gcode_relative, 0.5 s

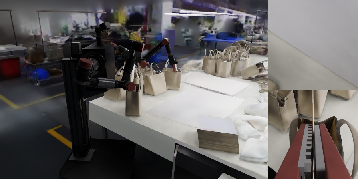R 226 161 460, -4 76 -65, 100 -1 -7, 2. L 595 468 339, 32 -2 -95, -2 -100 2, 70. Camera 397 -1435 821, -9 93 -34, 99 10 0

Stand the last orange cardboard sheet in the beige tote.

T1 G91 G1 X-3.7 Y-18.6 Z-51.9 A4.3 B0.4 C-0.3 S0.0
